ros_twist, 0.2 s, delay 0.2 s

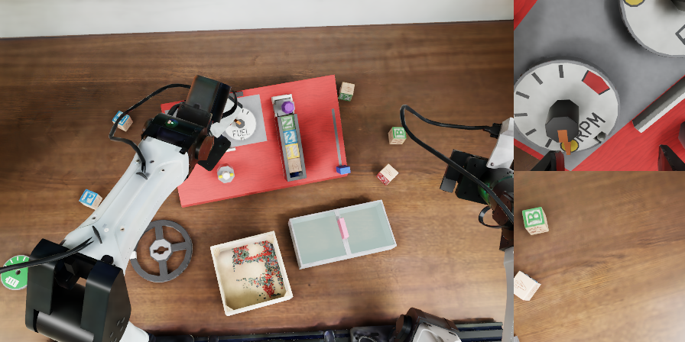R 270 -358 231, 56 -22 -80, -29 -96 6, 99. L 388 122 140, 44 5 -90, -52 -80 -30, 45. Camera 34 36 895, 36 -2 -93, -4 -100 1

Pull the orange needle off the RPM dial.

right_twist: {linear: {x: 0.000, y: 0.000, z: 0.000}, angular: {x: 0.00, y: 0.00, z: 0.00}}
right_gripper: {position: 0.099}
left_twist: {linear: {x: -0.001, y: 0.002, z: -0.004}, angular: {x: 0.01, y: -0.01, z: 0.01}}
left_gripper: {position: 0.046}
